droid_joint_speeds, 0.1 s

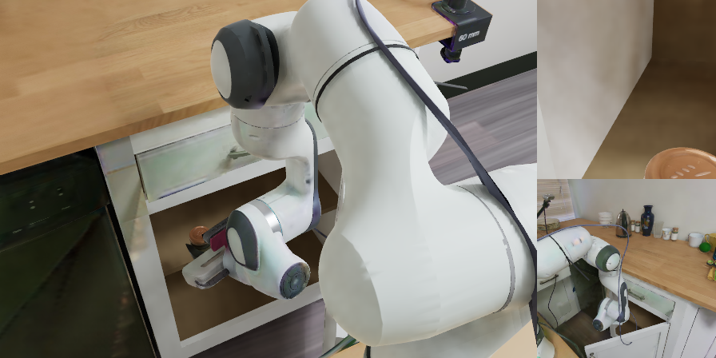R joints -5 77 5 -105 164 118 -142, 559 74 -398, 83 25 -50, 29 -96 0, 49. Camera -171 270 595, 61 -30 -73, -45 -89 0

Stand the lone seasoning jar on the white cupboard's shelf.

[-0.06, 0.43, 0.02, 0.78, 0.03, 0.24, 0.06, 0.53]
